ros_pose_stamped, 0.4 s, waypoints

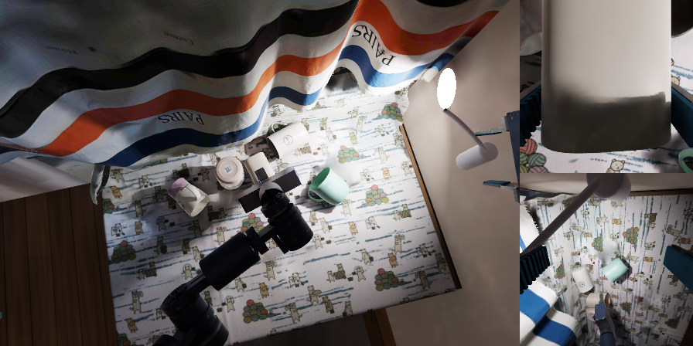R 380 -393 416, 29 0 -96, -96 1 -29, 91. L 505 10 60, 37 -4 -93, 24 -96 14, 70. Camera 298 76 1028, 24 -5 -97, -22 -98 0
right_pose: {position: {x: 0.3802, y: -0.3929, z: 0.4163}, orientation: {x: -0.697, y: 0.703, z: -0.102, w: 0.104}}
right_gripper: {position: 0.0914}
left_pose: {position: {x: 0.5049, y: 0.0099, z: 0.0595}, orientation: {x: 0.972, y: 0.134, z: 0.186, w: 0.045}}
left_gripper: {position: 0.0705}

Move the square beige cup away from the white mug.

right_pose: {position: {x: 0.3782, y: -0.3934, z: 0.4147}, orientation: {x: -0.697, y: 0.703, z: -0.102, w: 0.104}}
left_pose: {position: {x: 0.3737, y: 0.0666, z: 0.0495}, orientation: {x: 0.980, y: -0.064, z: 0.177, w: 0.071}}
left_gripper: {position: 0.0295}
